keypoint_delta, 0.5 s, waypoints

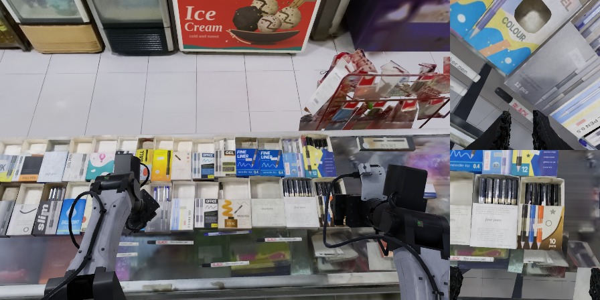R 311 710 243, -4 88 47, 100 2 4, 94. L -207 840 241, 2 100 2, 70 -3 72, 19. Camera 934, 1 88 48, 100 -1 0

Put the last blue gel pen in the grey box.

R500500500495500500504500500 L671526427485471591524499566
